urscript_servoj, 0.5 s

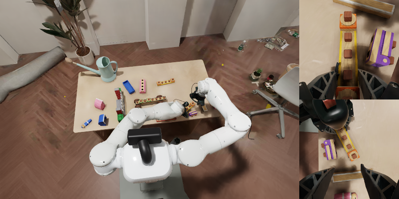R joints 11 -19 -25 -87 7 8 69, 432 -395 151, 8 2 -100, 99 12 8, 45. L joints 21 -116 25 -41 -103 33 17, 407 -308 19, 28 -42 -86, -83 -56 0, 31. Camera -138 -21 1304, 46 -1 -89, -6 -100 -2
servoj([0.1895, -0.3385, -0.4313, -1.5259, 0.1248, 0.1338, 1.1991]) # right
rq_move(114) # right
servoj([0.3677, -2.0283, 0.4392, -0.7109, -1.8035, 0.5780, 0.2904]) # left
rq_move(157) # left

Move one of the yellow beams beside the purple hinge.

rq_move(111) # right
servoj([0.4055, -2.0374, 0.4174, -0.6780, -1.7415, 0.5839, 0.2771]) # left
rq_move(255) # left
